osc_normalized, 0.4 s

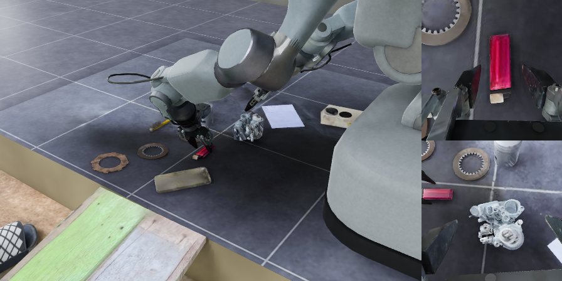R 390 -65 121, 56 9 -82, 15 -99 -1, 101. L 455 100 22, 3 -49 -87, -100 -6 0, 49. Camera -247 1051 734, 50 -71 -50, -82 -58 0

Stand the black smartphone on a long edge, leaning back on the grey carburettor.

[0.000, 0.000, 0.000, 0.000, 0.000, 0.000, -1.00, -0.062, 0.219, 0.151, 0.096, -0.035, -0.257, -0.40]
